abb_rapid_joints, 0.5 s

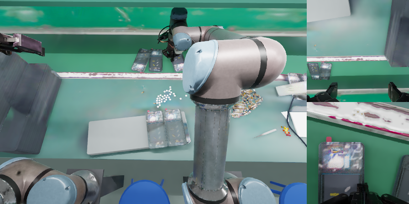R joints 95 -43 76 -122 -90 -8, 725 -107 -4, 0 0 -100, -23 97 0, 5. L joints 71 -126 112 -102 -81 -14, 376 361 431, 47 0 -88, 3 100 2, 88. Camera 69 1 764, 42 1 -91, 1 -100 0
T_ROB_R: MoveAbsJ [95.3,-43.4,75.8,-122.1,-90.0,-7.6], vmax, fine, tool0;
T_ROB_R: g_MoveTo 5.4;
T_ROB_L: MoveAbsJ [71.3,-125.8,111.7,-102.0,-81.0,-14.4], vmax, fine, tool0;
T_ROB_L: g_MoveTo 87.6;

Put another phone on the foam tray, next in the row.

T_ROB_R: MoveAbsJ [96.7,-50.2,78.5,-117.8,-90.0,-6.2], vmax, fine, tool0;
T_ROB_R: g_MoveTo 0.0;
